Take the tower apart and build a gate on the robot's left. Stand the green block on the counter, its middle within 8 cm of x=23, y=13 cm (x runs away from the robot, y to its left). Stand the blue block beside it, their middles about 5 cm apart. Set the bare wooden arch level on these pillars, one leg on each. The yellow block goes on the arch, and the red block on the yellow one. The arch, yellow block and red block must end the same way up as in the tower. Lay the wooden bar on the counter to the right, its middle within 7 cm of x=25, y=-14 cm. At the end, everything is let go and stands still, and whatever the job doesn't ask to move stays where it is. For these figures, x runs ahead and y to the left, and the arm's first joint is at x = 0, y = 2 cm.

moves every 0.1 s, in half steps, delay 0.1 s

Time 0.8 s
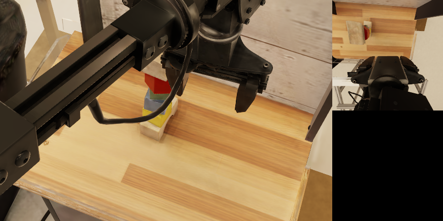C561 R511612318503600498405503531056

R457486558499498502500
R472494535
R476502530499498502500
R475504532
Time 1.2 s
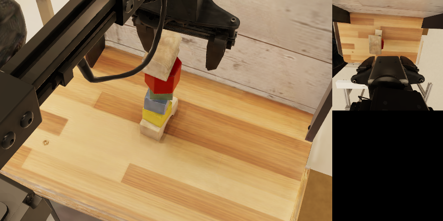C561 R505609327502600499405502531056

R475506534499500502500
R480506525
R486512517
R489514515499502502500
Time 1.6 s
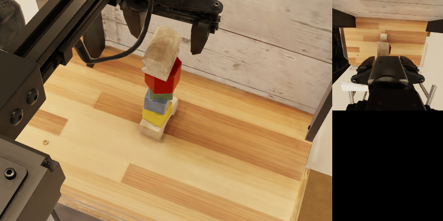C561 R501610332501600500405501531056

R490516514
R492514512
R493516510
R496520507
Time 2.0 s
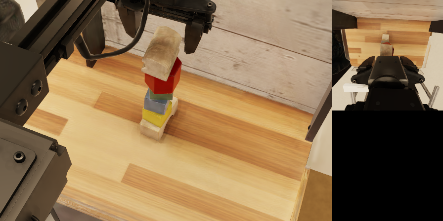C561 R500611333500600500405500532056

R494520505499500502500
R496512505
R498510501
R496508501
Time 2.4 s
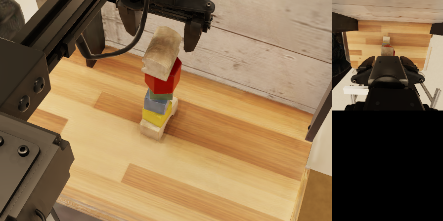C561 R500613334500600501405500532056

R497506503
R498508501
R498508501
R498504501
R498504501
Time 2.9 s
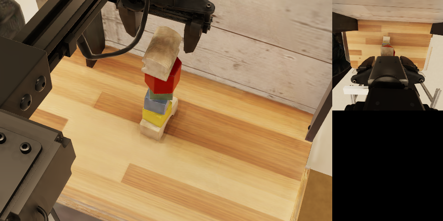C561 R500613335500600501405500532056

hold
hold
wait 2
R500514500
R501524498
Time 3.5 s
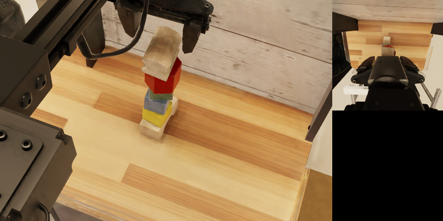C561 R499614335500600501405500532056

R499526498
R499522498
R498514499
R500512500
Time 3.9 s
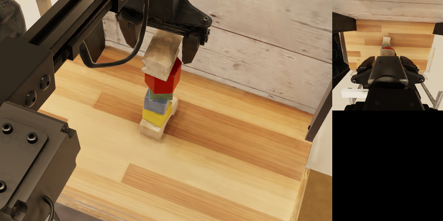C561 R499619335500600501405500532056

R500512500
R499516498
R498516499
R498512499500502500500
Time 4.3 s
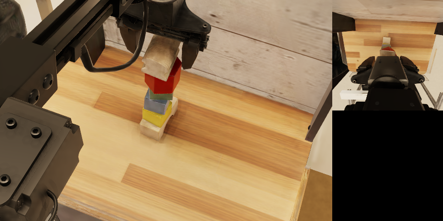C561 R499621335500600501405500532056

R500506500
hold
hold
hold
R500500500500500500460
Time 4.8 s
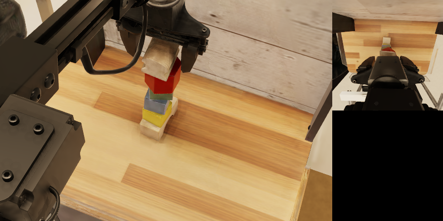C561 R499622335500600501406500533056

R500500500500500500460
R500502500500500500460
R500500500500500500468
R500500500500500500468
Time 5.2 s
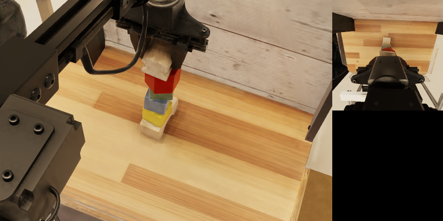C561 R499622335500600501406500533033

R500500500500500500468
R500482500
R501468498
R511466491
R520468483
R535484469
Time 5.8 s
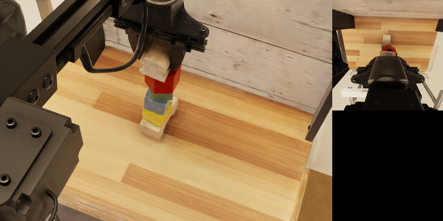C561 R499620333499600498406500533033

R551500455
R545504462
R543514463
R546524460
